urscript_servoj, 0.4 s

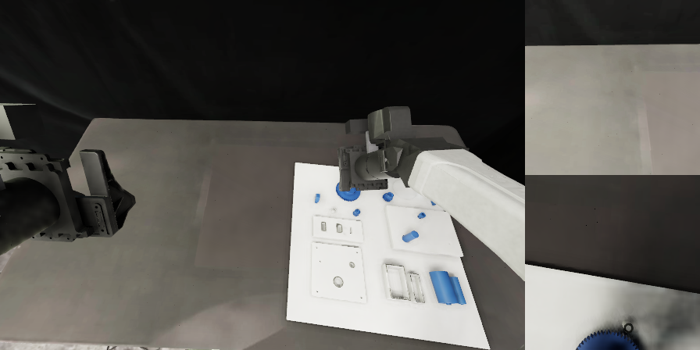R joints 4 123 95 -34 1 0, 483 -218 32, 47 2 -88, 6 -100 1, 53. L joints -1 72 73 -40 1 0, 344 243 236, 78 -3 -62, -3 -100 1, 74. Camera 212 8 533, 52 1 -85, 1 -100 0
servoj([0.0668, 2.1467, 1.6595, -0.5964, 0.0124, 0.0054]) # right
rq_move(73) # right
servoj([-0.0193, 1.2503, 1.2699, -0.6923, 0.0133, 0.0055]) # left
rq_move(0) # left

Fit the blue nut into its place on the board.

servoj([-0.0287, 2.0229, 1.6275, -0.6837, 0.0038, 0.0079]) # right
